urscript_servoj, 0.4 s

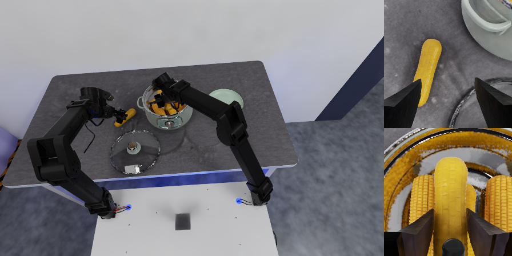R joints 40 131 118 -39 7 16, 462 62 127, 55 31 -78, 40 -91 -8, 34. L joints 3 93 68 -33 21 28, 403 272 122, 51 -33 -79, -51 -86 2, 60. Camera -199 -40 860, 55 -2 -83, -7 -100 -3
servoj([0.7061, 2.2818, 2.0558, -0.6796, 0.1205, 0.2848]) # right
rq_move(155) # right
servoj([0.0602, 1.6238, 1.1901, -0.5825, 0.3717, 0.4884]) # left
rq_move(82) # left

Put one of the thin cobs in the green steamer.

servoj([0.7151, 2.3035, 2.0032, -0.6063, 0.1224, 0.2967]) # right
rq_move(255) # right
servoj([0.2137, 1.7924, 1.3294, -0.7465, 0.5072, 0.8782]) # left
rq_move(80) # left
